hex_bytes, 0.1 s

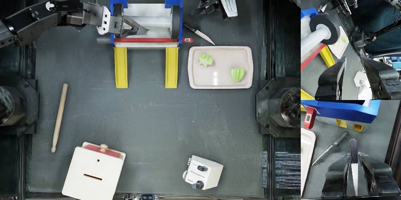R 182 793 324, -51 85 -14, -28 -1 96, 13. L -14 638 202, 93 37 -3, 34 -86 -37, 28. Camera 854, 1 100 3, 100 -1 0

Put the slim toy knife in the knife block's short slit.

800800800800800800FFF8018358857D57E97948A7
